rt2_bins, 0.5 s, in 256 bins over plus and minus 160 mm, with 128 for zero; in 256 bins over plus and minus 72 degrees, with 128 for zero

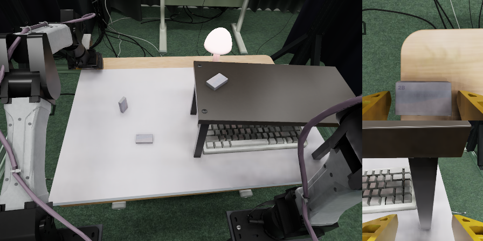R 132 -451 123, 91 -9 -41, -9 -100 0, 50. L 625 261 -5, 49 0 -87, 1 -100 0, 61. Camera -86 13 558, 60 -12 -79, -11 -99 6

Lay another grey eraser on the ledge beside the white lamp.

0 128 128 128 128 128 128 119 88 109 170 121 139 145 119
